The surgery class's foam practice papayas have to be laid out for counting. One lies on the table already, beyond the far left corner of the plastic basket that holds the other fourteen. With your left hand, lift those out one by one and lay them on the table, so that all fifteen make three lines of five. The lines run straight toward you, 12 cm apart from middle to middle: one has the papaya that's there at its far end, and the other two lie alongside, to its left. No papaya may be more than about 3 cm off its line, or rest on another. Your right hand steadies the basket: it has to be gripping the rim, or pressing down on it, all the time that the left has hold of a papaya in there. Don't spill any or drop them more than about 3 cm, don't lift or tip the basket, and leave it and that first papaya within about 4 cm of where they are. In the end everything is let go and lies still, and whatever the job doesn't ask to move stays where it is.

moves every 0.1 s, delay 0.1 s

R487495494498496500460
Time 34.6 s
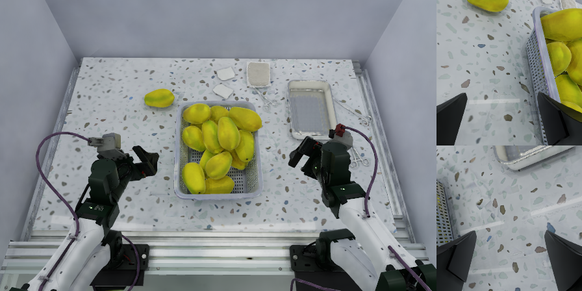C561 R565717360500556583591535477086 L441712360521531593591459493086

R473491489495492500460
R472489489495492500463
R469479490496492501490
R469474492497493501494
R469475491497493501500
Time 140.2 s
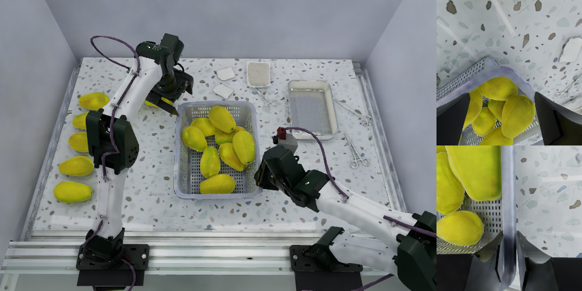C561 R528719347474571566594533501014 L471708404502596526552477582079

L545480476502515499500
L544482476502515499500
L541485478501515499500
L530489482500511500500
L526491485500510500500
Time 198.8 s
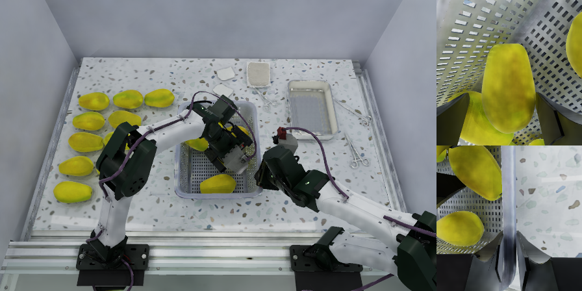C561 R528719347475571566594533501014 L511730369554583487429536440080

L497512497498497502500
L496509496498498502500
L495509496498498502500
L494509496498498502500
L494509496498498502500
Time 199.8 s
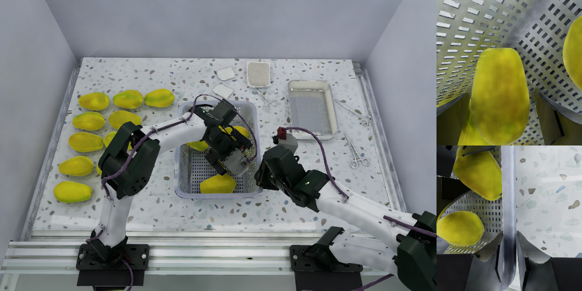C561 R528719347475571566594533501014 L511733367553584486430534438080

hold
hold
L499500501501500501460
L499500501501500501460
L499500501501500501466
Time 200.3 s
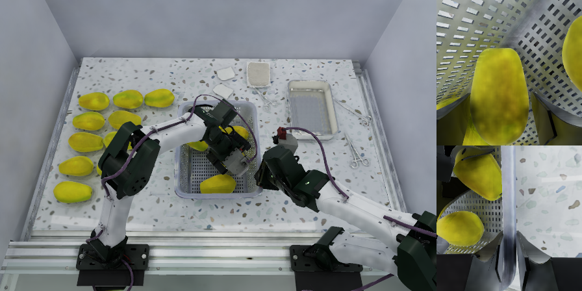C561 R528719347475571566594533501014 L511733368553584487430534438064

L499500501501500501472
L499500500500500500472
L500499500500500500472
L496485499
L491470498
L482451496499496502490
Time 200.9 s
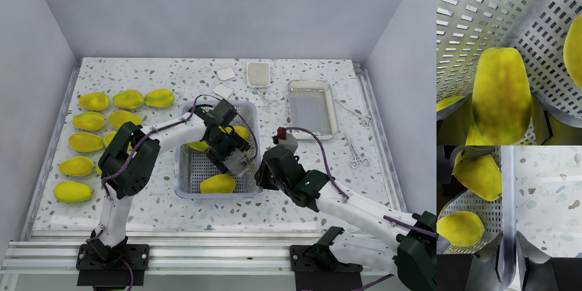C561 R528719347475571566594533501014 L510734368552584487430534438065

L476433494498493503490
L466422493499489502490
L472435497500490500490
L462443493498488502490
L458459490497488504490
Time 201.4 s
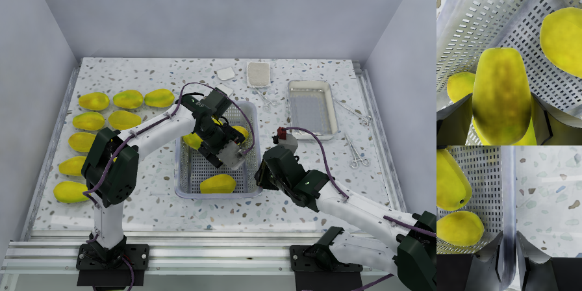C561 R528719347475571566594533501014 L502715364551585489434531432065

L453466487496487505490
L452467486497488504490
L450471483497488503490
L449477481497488504490
L450482481496488504490
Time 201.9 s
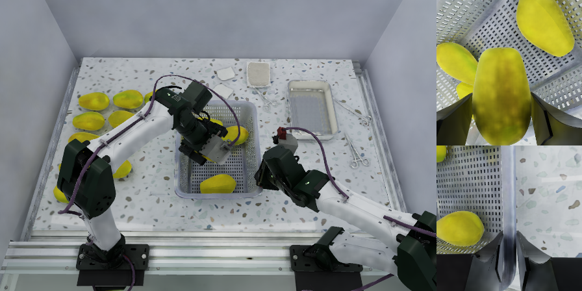C561 R528719347475571566594533501014 L487706360548587492442525422065

L450484481497488504490
L450484481497489504490
L451486481497489504490
L451488480497489503490
L450492479497489503490
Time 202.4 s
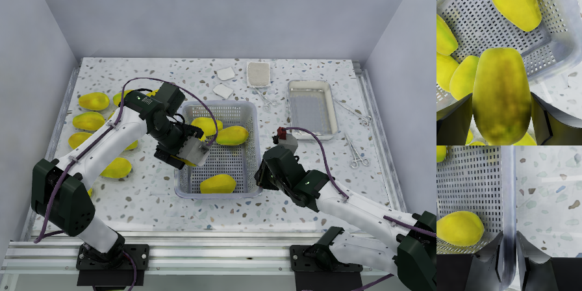C561 R528719347475571566594533501014 L470702355545589496452521415065

L451495478497489503490
L452499479497490503490
L453502479498491503490
L454505479498492503490
L455508479498492504490
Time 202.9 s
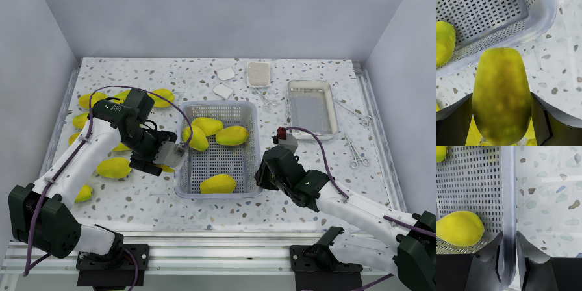C561 R528719347475571566594533501014 L452703348543590500466516407065

L456510480498493503490
L458512481498493503490
L457514481498493503490
L458514481499493503490
L459513481499494503490
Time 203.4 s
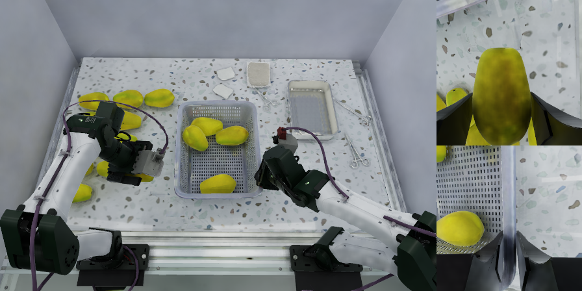C561 R528719347475571566594533501014 L436709343539592503479512403065

L461516481499494503490
L462519482499494502490
L465522483499495502490
L469527487500495502490
L475529492501496502490
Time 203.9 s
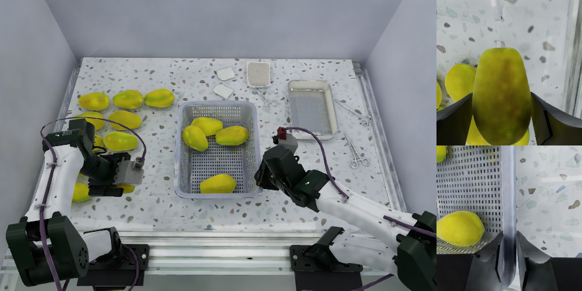C561 R528719347475571566594533501014 L421718336537593504493508401065

L480530497502496503490
L485520502503497503490
L489518505503498502490
L492517506503499502490
L494518503
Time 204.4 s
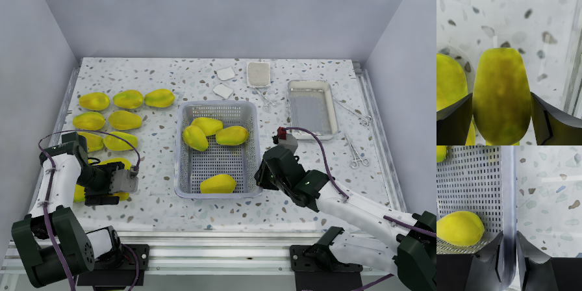C561 R528719347475571566594533501014 L417727335535593507498508400065

L495516502501499501490
L495511503
L495509503
L495509502
L496510501
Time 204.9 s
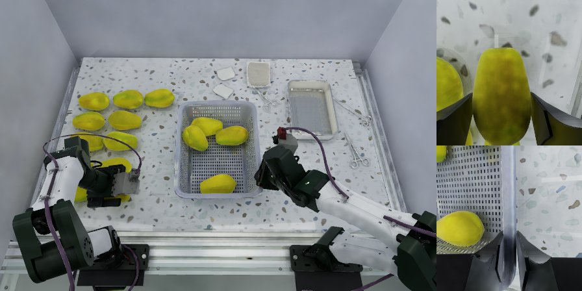C561 R528719347475571566594533501014 L416732336534594508498510400065

L497510500
L497509500
L497506500
L497503500
L497502499
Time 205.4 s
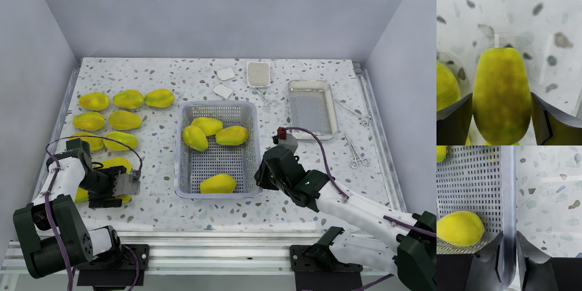C561 R528719347475571566594533501014 L416734336534594509499510400065

L498501498
L498501497
L498501497
L498501497
L499501497
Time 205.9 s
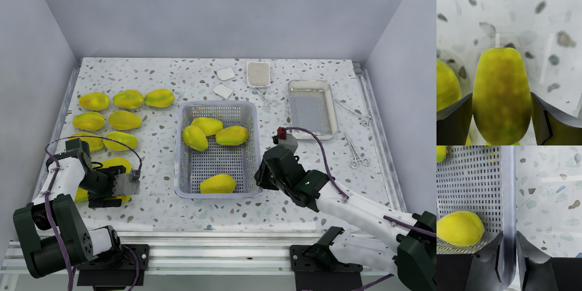C561 R528719347475571566594533501014 L415735336534594509499510401065

L500500498
hold
hold
L500500500500500500514
L501500500499500500513
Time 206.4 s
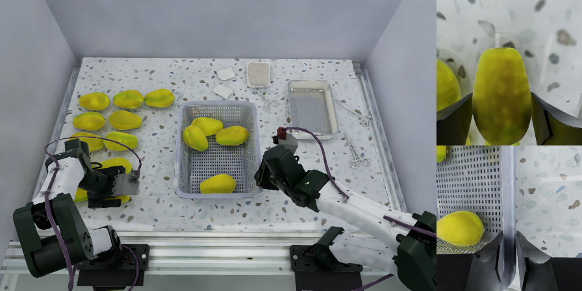C561 R528719347475571566594533501014 L415735336534594509499510401065

L500500500499500500512
hold
hold
hold
hold
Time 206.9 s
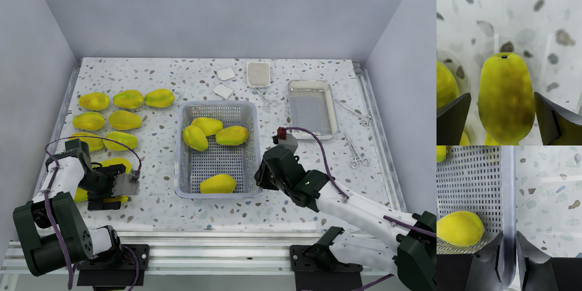C561 R528719347475571566594533501014 L415735336534594508499509400076

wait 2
L501484500
L502470498
L513455504
L524446509501498500500
L535454511
L539466511497495498500
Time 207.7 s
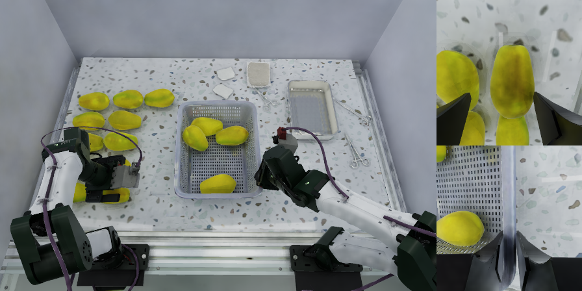C561 R528719347475571566594533501014 L420721340533594511495513401076

L535477509496492498500
L534481512496491499500
L534481517497491500500
L533482520498492500500
L534483522499492500500
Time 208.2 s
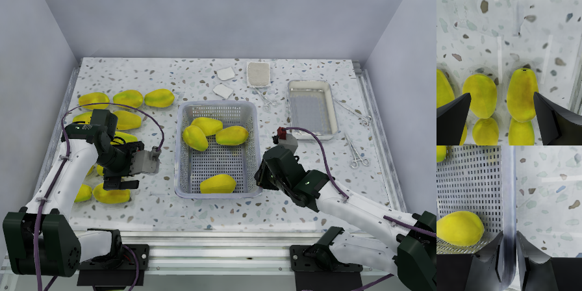C561 R528719347475571566594533501014 L435713345533594507496508400076

L535483524499491500500
L535484524500492500500
L537485526501493499500
L537486526502493499500
L536487527502493499500
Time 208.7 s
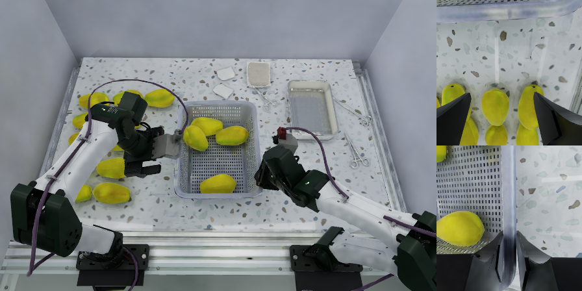C561 R528719347475571566594533501014 L448708352532595505500505400076

L539488529502493499500
L541489530503493499500
L540490529503494499500
L541492528503494498500
L541492530503494498500
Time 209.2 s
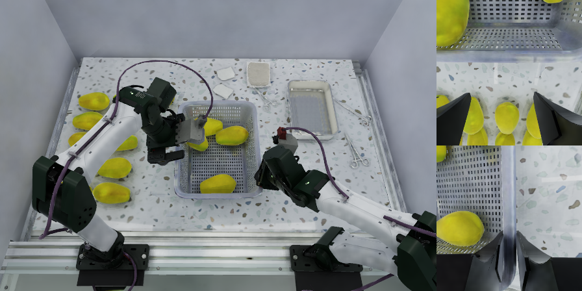C561 R528719347475571566594533501014 L461705359530595505503504400076

L540494529503495498500
L542495528503495498500
L542497526502495498500
L541497525502495498500
L541500525501495499500
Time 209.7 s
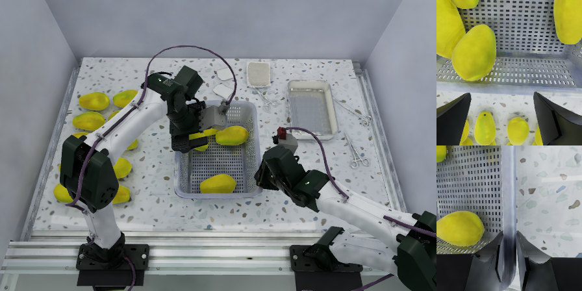C561 R528719347475571566594533501014 L478705370531595507506505400076

L540504524501495499500
L539505522501496499500
L538509521501496499500
L538511521501496499500
L536511520501496499500
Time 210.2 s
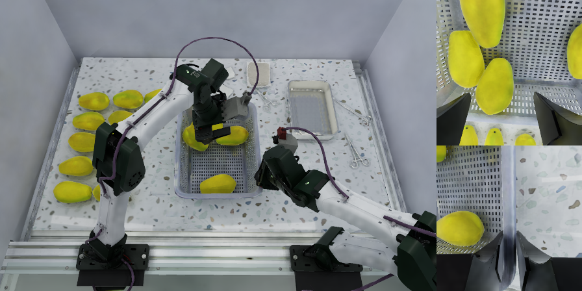C561 R528719347475571566594533501014 L492708379531595508509505401076

L526508514501497499500
L521507511501497499500
L518505509501497499500
L519503511502497498500
L519505510502498499500
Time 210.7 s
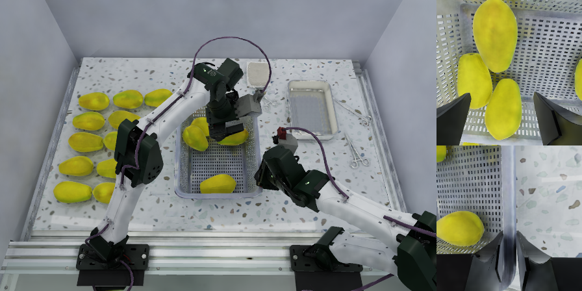C561 R528719347475571566594533501014 L500713383530595508511505401076

L516506507
L514503506
L513502506
L512501506
L513501506502498498500
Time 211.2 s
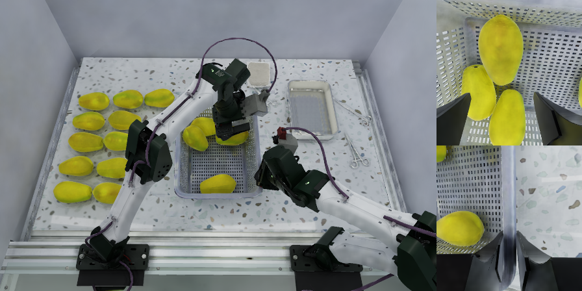C561 R528719347475571566594533501014 L504715385529595508511505401076

L512502505
L509501503
L508499503
L507497503
L507497503
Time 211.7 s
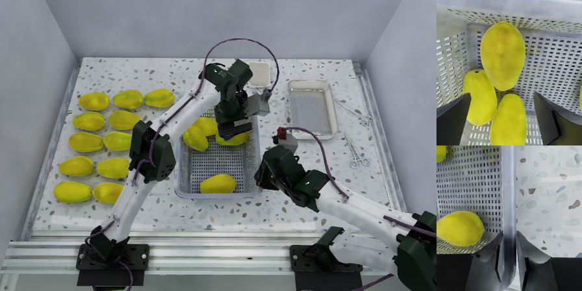C561 R528719347475571566594533501014 L505716386529595507512504401076

L507497503
L507498503
L507498503
L506498503
L504499504
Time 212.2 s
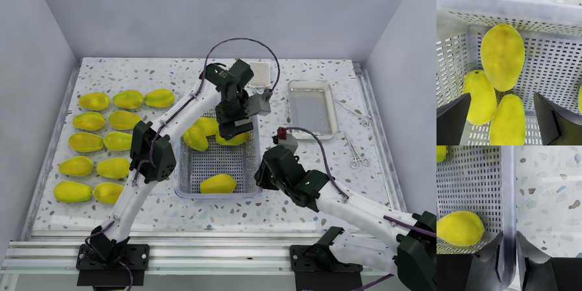C561 R528719347475571566594533501014 L506716385530595508513505401076

L503499504
L502499504
L501499503
L500500502
hold
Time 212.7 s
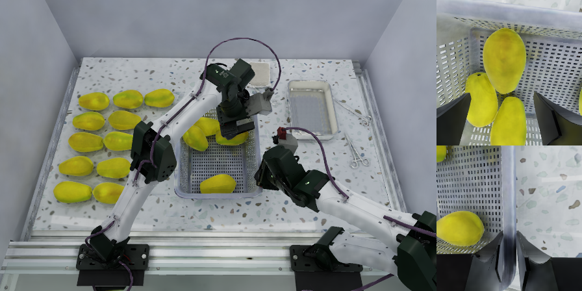C561 R528719347475571566594533501014 L507716386531595509513506401076

hold
hold
hold
hold
hold
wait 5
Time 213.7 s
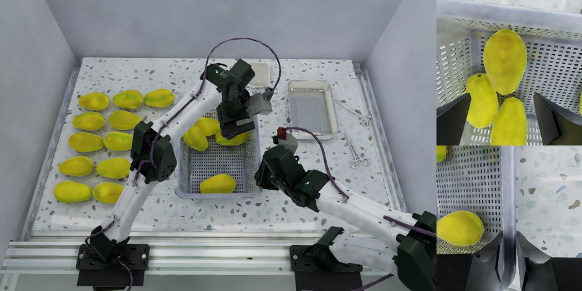C561 R528719347475571566594533501014 L507716386531595509513506401076

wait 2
L502513501
L504526502499501500500
L505532502
L508525506
L510522508503501497500
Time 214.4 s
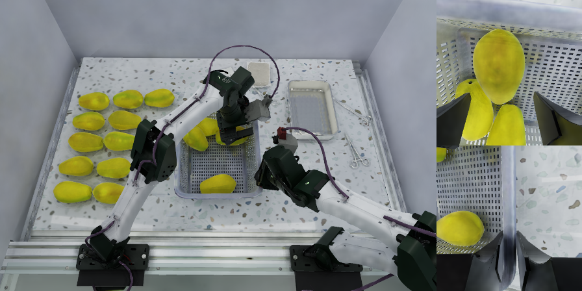C561 R528719347475571566594533501014 L507726385528596506513503401076

L509520507503501497500
L508517507502501497500
L507513505
L507510505
L506512503
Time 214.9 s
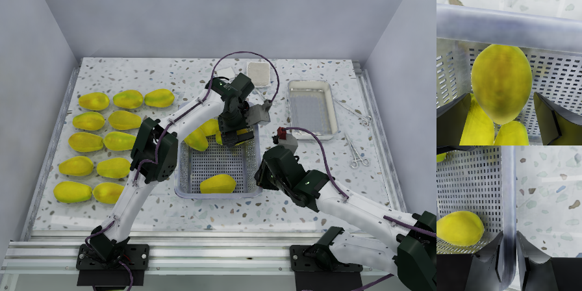C561 R528719347475571566594533501014 L508731387530595509513505401076

L505514502
L505514502
L505516501
L503517500
L502515499
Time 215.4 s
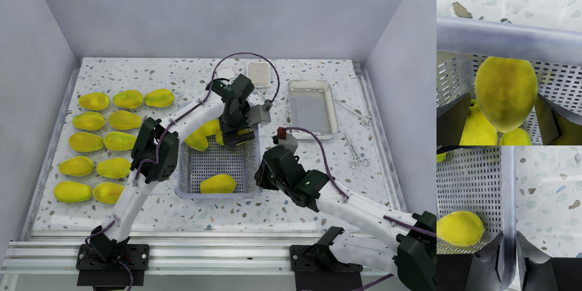C561 R528719347475571566594533501014 L509733388531595510513506401076

L502512499
L503509499
L502509499
L502509499
L502508498
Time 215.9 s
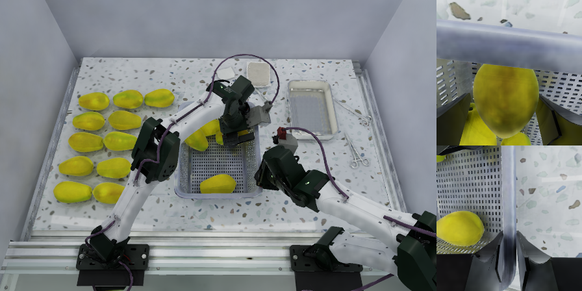C561 R528719347475571566594533501014 L509735388531595509513506401076

L502506498
L502501499
L502498499
L502497500
L502497500
L501497500
L501497500
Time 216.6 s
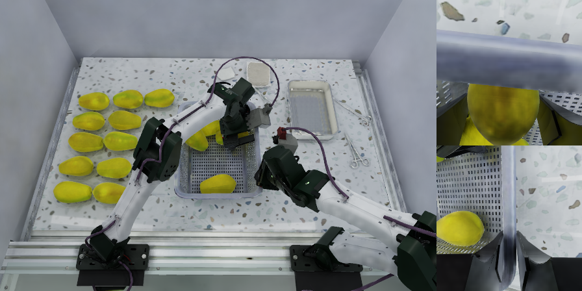C561 R528719347475571566594533501014 L509737388530595508512505401076

L501497500
L501498500
L500498501
L500498501
L500498501501500500460
L500498501501500500460
L500498501501500500470
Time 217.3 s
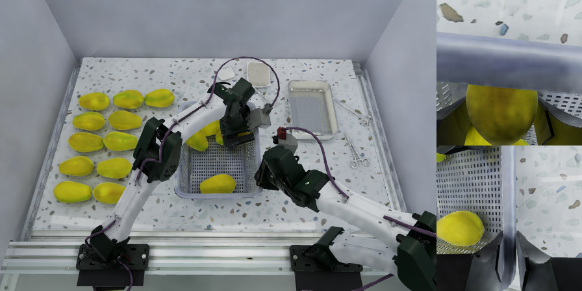C561 R528719347475571566594533501014 L509737388531595508512504401063

L500498501501500500473
L500498501501500500473
L500498501501500500473
L498483500
L497469499
L491449499502500499490
L487432499503500498490
L474426499503500498490
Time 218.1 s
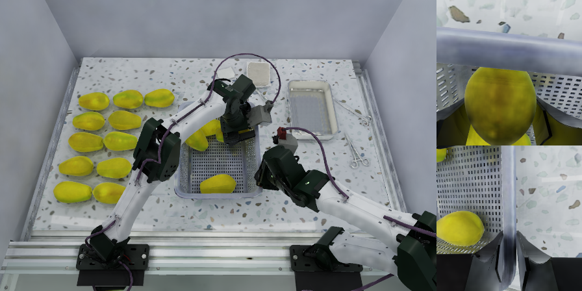C561 R528719347474571566594533501014 L510730388531595509511505401063

L465420499503501499490
L468437501
L456445505
L447456505500500500490
L442464504
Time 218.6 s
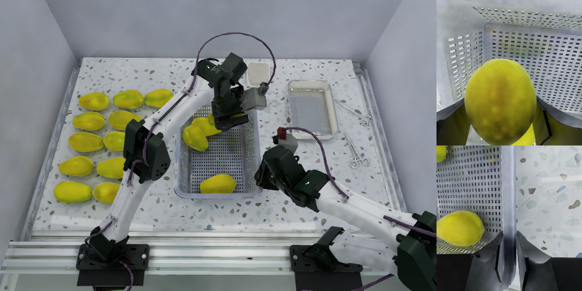C561 R528719347474571566594533501014 L501711390533594512510509401063

L441465507
L446469505
L449479502499502501490
L450488500497503501490
L451493500497503501490
